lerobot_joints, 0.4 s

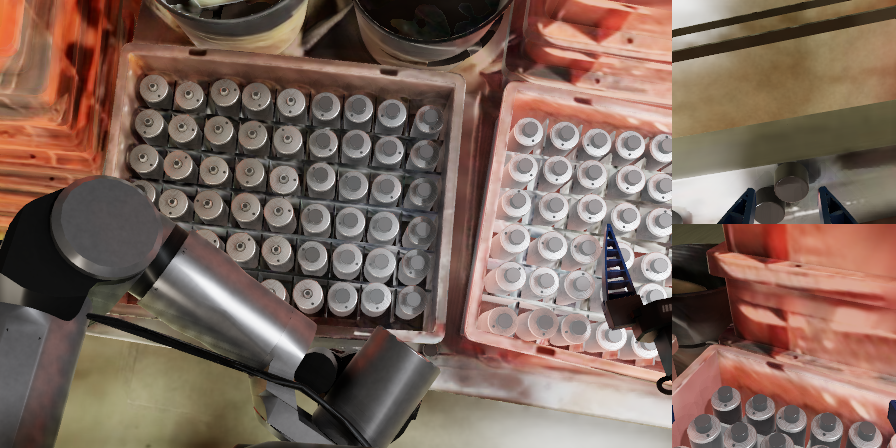R joints 29 -11 -30 -132 97 -46 33, 339 -318 229, 93 25 -27, 27 -96 2, 101. L joints -80 13 -98 -109 -124 -75 -16, 179 -44 32, 6 -2 -100, 25 97 0, 28. Camera 180 -12 1020, 17 1 -98, 7 -100 0
{"right_j1.pos": 29.2, "right_j2.pos": -11.4, "right_j3.pos": -29.9, "right_j4.pos": -131.5, "right_j5.pos": 97.0, "right_j6.pos": -45.5, "right_j7.pos": 32.9, "right_grip.pos": 100, "left_j1.pos": -79.5, "left_j2.pos": 13.2, "left_j3.pos": -98.0, "left_j4.pos": -109.0, "left_j5.pos": -124.0, "left_j6.pos": -74.6, "left_j7.pos": -16.5, "left_grip.pos": 27}

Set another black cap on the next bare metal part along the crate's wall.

{"right_j1.pos": 29.2, "right_j2.pos": -11.4, "right_j3.pos": -29.9, "right_j4.pos": -131.5, "right_j5.pos": 97.0, "right_j6.pos": -45.5, "right_j7.pos": 32.9, "right_grip.pos": 100, "left_j1.pos": -79.5, "left_j2.pos": 12.8, "left_j3.pos": -98.9, "left_j4.pos": -107.7, "left_j5.pos": -124.2, "left_j6.pos": -73.4, "left_j7.pos": -16.2, "left_grip.pos": 28}
